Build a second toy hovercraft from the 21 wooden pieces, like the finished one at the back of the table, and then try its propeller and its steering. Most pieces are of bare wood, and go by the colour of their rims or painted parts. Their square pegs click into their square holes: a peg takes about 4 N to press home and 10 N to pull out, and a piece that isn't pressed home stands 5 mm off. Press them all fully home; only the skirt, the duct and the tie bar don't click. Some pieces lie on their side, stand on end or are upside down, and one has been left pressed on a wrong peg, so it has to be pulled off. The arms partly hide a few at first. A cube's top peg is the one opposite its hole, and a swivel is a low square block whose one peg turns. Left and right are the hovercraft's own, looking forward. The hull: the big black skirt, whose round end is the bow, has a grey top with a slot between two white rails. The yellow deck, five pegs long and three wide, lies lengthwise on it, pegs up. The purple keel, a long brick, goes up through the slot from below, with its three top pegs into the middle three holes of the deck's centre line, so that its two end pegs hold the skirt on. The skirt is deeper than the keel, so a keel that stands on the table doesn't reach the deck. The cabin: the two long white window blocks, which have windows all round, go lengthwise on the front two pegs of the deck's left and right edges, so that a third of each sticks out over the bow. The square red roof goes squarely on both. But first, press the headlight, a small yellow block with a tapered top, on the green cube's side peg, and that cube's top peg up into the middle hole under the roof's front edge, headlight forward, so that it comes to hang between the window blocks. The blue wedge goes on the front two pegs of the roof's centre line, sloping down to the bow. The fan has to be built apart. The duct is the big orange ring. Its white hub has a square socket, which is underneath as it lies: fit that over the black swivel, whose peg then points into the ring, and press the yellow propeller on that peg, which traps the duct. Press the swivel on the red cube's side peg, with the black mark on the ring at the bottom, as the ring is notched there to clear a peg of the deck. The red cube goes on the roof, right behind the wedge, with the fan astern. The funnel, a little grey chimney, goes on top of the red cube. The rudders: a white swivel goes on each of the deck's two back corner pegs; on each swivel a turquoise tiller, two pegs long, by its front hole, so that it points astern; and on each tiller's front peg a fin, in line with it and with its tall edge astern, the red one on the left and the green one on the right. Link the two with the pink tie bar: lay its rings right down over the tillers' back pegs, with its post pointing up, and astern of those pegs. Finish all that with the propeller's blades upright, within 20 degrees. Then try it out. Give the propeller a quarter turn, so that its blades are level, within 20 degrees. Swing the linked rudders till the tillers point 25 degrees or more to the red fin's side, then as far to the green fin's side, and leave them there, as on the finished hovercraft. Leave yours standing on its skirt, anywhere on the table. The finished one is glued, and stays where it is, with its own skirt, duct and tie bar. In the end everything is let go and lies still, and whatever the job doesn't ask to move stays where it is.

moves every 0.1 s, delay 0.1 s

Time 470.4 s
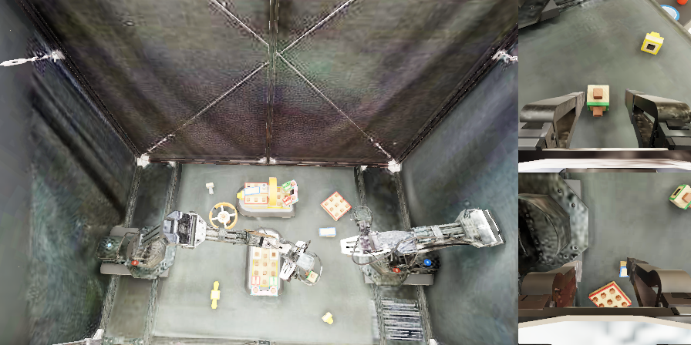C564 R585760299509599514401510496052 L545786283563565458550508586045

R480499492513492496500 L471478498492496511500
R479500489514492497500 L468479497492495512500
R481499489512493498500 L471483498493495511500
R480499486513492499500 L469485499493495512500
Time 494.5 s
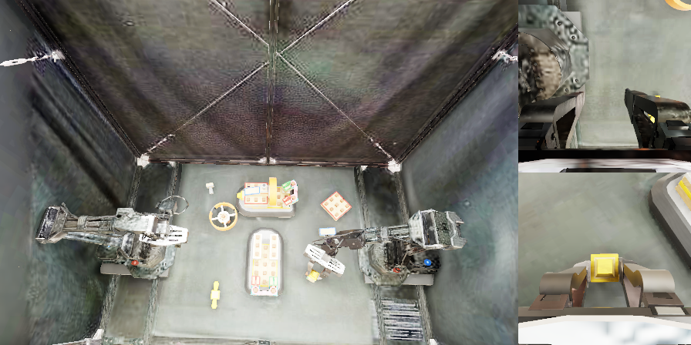C564 R551793282471586457416498554030 L423759305501600500400501503045

R503504499
R504505499500499498490
R503506499500499498490
R503505499
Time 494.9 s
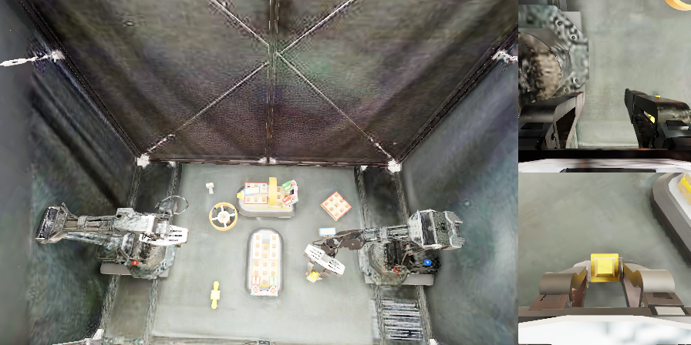C564 R552794282472586457416500555030 L423759305501600500400501503045

R503504500
R503501500
R502501499
R502501500
R502501499
R502501499
R502501500
R502501499
R502501499
hold
R502501500
hold
R501502500
R500504500
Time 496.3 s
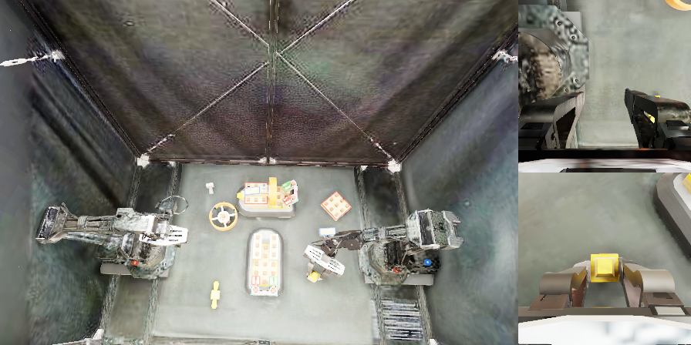C564 R552795282473586457415500553030 L423759305501600500400501503045

R499506501
R499507501
R501507500
R503507501501500499490
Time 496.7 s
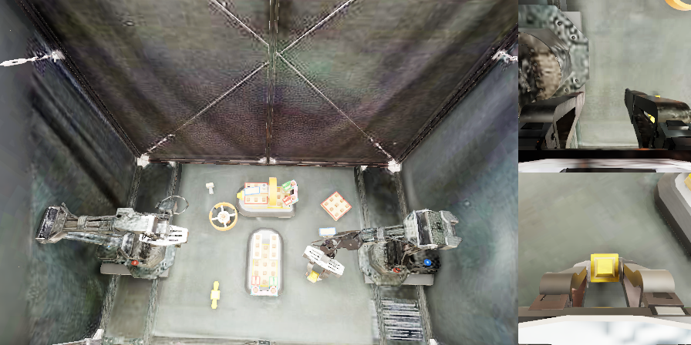C564 R552797282473586457415500553030 L423759305501600500400501503045

R504507501
R504507501501500498490
R503507501
R503507502
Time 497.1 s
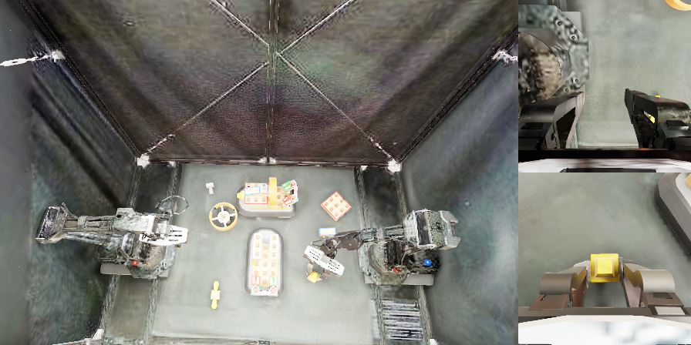C564 R552797282472586457415499553030 L423759305501600500400501503045

R501504501
R499502501500501499490
R500502501
R501503501
R500502501
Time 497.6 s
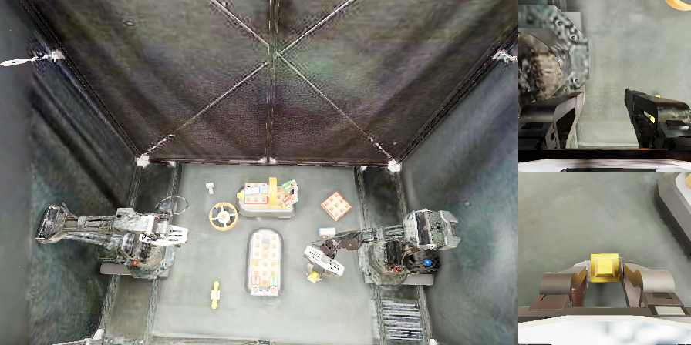C564 R552797282472586457415499553030 L423759305501600500400501503045

R500502501
R501503501
R501503501
R500502501
R500502501
R500501501500500499516
R501500501500500499516
R500499501500501500514
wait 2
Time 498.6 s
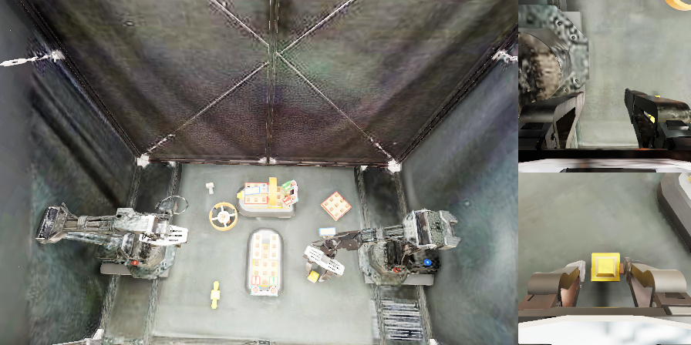C564 R552797282473586457415500553045 L423759305501600500400501503045

hold
hold
R502480505500501500508
R504461508500500500508
R502456507501493502505
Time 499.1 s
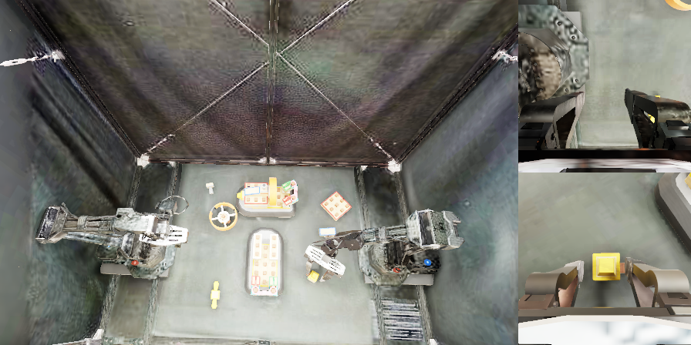C564 R554792282474586457416501554052 L423759305501600500400501503045

R498462505503487504500
R495473502504482506500
R495481501504480507500
R494488501504479507500
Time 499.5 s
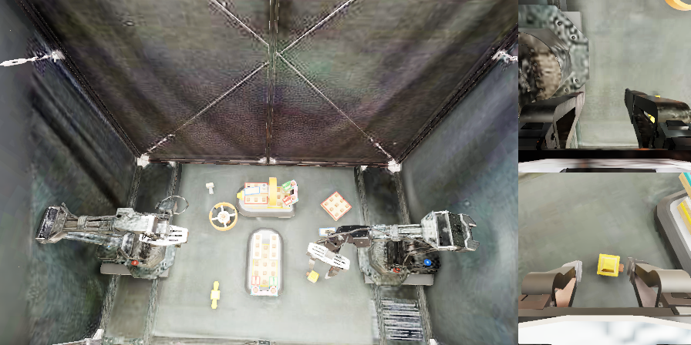C564 R555782283478587455407495536052 L423759305501600500400501503045

R493492501504479507500
R493496501504479507500
R494496500503478507500
R494496500503478507500
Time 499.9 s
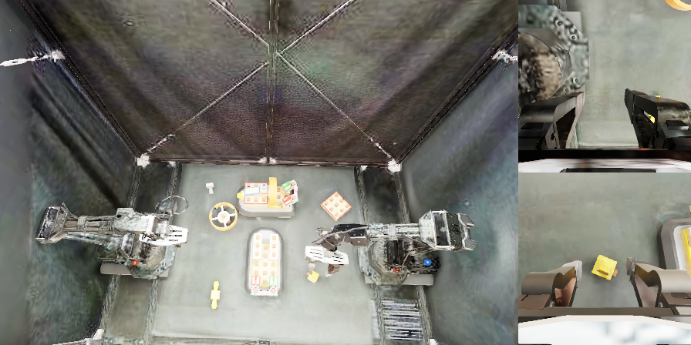C564 R554781282483587454401486510052 L423759305501600500400501503045

R494497500502478507500
R494497500502478507500
R493497500502479508500
R493497500502479508500
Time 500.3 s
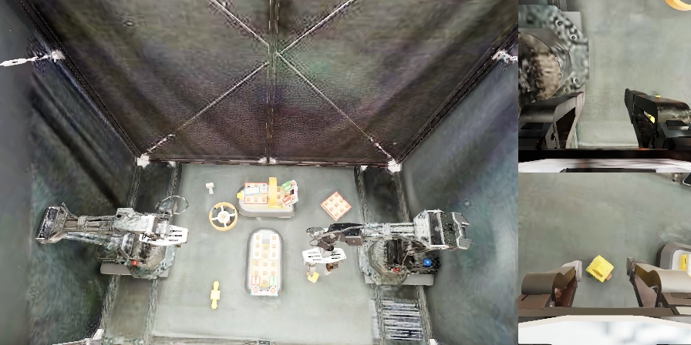C564 R554781282489587452404479483052 L423759305501600500400501503045

R494497500501478507500
R494497499501477507500
R494497500501478508500
R494497500500478508500
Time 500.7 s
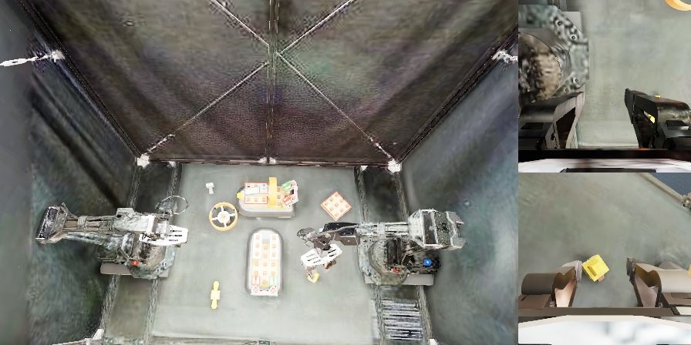C564 R553781282495587451414471459052 L423759305501600500400501503045

R494497499500478508500
R494497499500478508500
R494497499500477508500
R494497499499477508500
